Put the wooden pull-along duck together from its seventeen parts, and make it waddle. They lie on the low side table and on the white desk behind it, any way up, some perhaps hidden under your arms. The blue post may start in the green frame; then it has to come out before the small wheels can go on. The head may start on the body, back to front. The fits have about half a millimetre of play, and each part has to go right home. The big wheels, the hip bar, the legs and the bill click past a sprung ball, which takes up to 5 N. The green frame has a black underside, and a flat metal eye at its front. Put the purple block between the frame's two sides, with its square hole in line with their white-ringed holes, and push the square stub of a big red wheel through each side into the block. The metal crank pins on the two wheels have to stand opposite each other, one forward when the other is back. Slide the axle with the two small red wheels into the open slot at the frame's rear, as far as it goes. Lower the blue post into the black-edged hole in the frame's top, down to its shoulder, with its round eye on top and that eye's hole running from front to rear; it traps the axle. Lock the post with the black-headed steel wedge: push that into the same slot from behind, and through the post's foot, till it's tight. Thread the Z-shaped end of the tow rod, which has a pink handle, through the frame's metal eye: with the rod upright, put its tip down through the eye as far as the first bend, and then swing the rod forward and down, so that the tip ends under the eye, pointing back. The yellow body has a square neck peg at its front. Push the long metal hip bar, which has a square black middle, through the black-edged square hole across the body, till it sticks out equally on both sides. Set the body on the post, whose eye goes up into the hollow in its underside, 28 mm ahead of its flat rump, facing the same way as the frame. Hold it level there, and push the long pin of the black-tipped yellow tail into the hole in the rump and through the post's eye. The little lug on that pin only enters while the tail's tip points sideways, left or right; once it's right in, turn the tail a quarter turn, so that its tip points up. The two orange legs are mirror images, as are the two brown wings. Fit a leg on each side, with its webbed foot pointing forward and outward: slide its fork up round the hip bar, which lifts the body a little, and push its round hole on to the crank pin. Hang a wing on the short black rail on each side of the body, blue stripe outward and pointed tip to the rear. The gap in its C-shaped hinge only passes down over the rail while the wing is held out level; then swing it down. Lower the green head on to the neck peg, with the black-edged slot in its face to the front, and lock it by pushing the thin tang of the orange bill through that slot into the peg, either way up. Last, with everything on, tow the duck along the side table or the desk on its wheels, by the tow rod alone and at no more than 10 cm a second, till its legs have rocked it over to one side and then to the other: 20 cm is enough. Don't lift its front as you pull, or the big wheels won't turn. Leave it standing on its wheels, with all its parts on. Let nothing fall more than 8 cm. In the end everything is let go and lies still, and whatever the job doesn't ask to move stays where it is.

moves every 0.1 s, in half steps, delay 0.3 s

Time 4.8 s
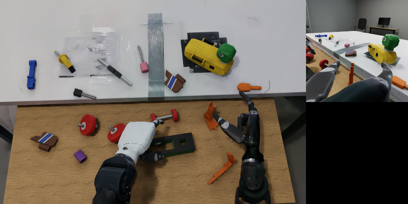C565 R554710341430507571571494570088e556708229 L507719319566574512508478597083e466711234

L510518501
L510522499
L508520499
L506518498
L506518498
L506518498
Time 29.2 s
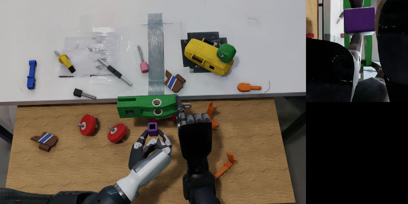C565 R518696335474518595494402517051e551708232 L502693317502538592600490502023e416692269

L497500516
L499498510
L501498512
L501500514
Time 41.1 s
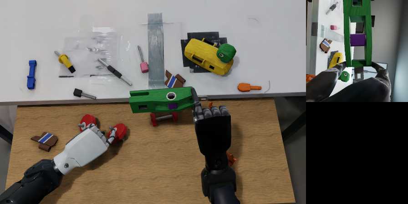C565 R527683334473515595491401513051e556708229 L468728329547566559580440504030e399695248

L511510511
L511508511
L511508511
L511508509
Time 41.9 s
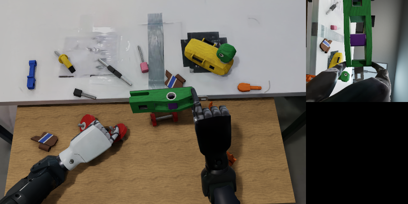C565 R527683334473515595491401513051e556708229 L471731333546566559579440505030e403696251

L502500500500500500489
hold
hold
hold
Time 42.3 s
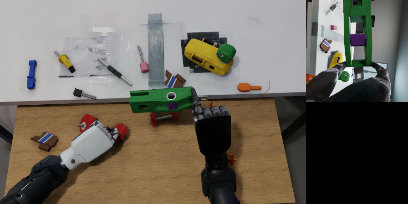C565 R527683334473515595491401513051e556708229 L471732333546566559580440504009e404696251

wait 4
L498474500
L494448500
L484428495510508503496
L471422490519514507496
L469430490519514509496
L477428490519516511496
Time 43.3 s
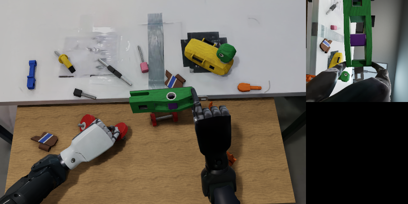C565 R527683334473515595491401513051e556708229 L472727332546566559580440504008e401695251

L485424489521518510496
L489426493519516509496
L494426494519516509496
L497422492521518510496
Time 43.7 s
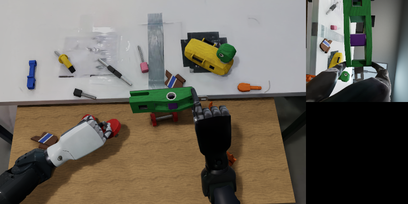C565 R527683334473515595491401513051e556708229 L468714330549562562583445490008e393687252

L500426494521518508496
L502426496521516508496
L508424495521518510496
L510426495521516508496
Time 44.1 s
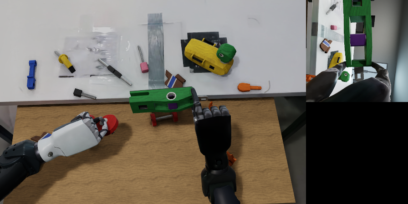C565 R527683334473515595491401513051e556708229 L468701329552557563584452474008e387680254

L514422499521516508496
L520422496521518508496
L520424496521518508496
L528428498521516508496
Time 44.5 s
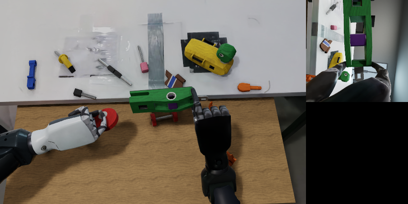C565 R527683334473515595491401513051e556708229 L470688328556553564583461460008e384673258

L538430499519516509496
L542430499519518507496
R487512487498486498490 L526454502512510503496
R476526474496472498490 L512478501506504502496e499474516
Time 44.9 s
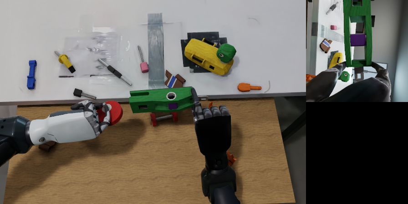C565 R527683334473515595491401513051e556708229 L474676327560549564580471447008e384667263

R456530475496468496490 L504496498e495478508
R438526481498470496490
R443516486500478498490 L496492500
R437508491502480500490 L498494500
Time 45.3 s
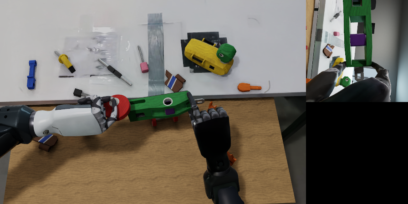C565 R524686332463517591489402514051e559708229 L479670327562547563577477441008e386662268

R429508493500480500490
R427508494500482500490e494494529
R431504495502484500490e494494531
R442502498502488498490 Le496486504
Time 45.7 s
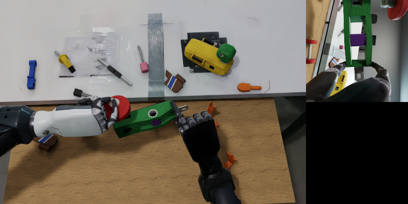C565 R514691329450520584485402515051e560707231 L479670327562547563577478441008e385661268

R452500502500490498490 Le496484504
R458498501500492500490
R462500501502494500490
R476500500
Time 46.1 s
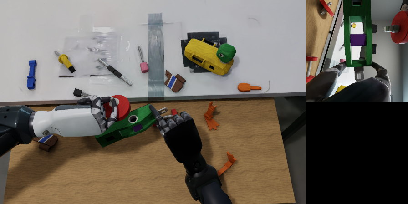C565 R503693328442521579483402514051e558707235 L479669327562547563577477441008e385660268

R488494499e503496512 L500508500
R494494500e509496509 L500512500
R494494500 L500518500
R500494502 L502514500
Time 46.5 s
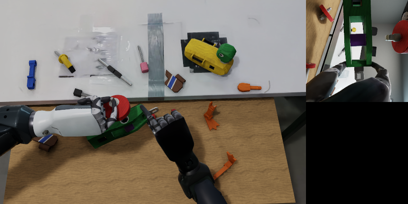C565 R497694329440522577482403514051e556706237 L479669327562547563577478440008e385659269

R500494500 L504516498
L506518496
L504520496
L504516496
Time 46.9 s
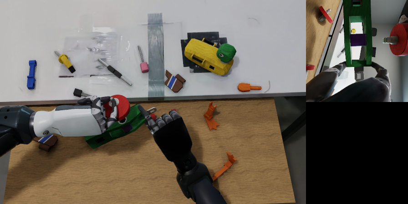C565 R496694329440521577482402513051e557706238 L479670327562546564577478441008e385660269

L504510496
L502506496
L502506496
L502506498
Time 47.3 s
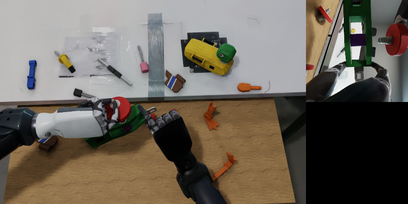C565 R496693329440521577482402513051e557706238 L479672327562546563577478441008e385661269

L502506498
L502504498
hold
hold
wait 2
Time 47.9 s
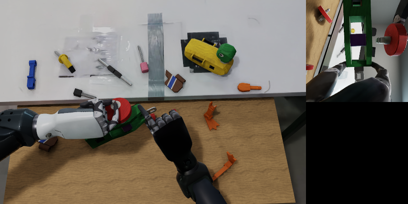C565 R496693329440521577482402513051e557706238 L480673327562546563577477440008e385661269

L498502500500500498496
L496504500500500496496
L496508500
L496510500500498496496
L498506500
L500504498
hold
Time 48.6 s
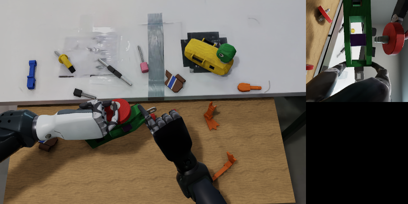C565 R496693329440521577482402513051e557706238 L479674327563545563577476441008e385662268

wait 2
L502506500
L504514498500502498496
L504518498
L504518498
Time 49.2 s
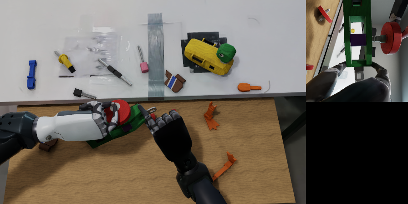C565 R496693329440521577482402513051e557706238 L479675326563545563577475441008e385663267

L502512498
L502512498
L504514498
L504516498
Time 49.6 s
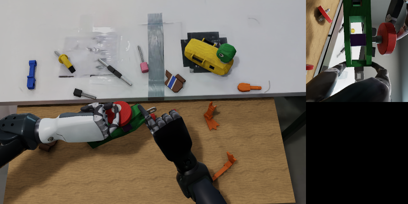C565 R496693329440521577482402513051e557706238 L480677326564544563576475440008e386665267

L504514496
L502508498
hold
hold
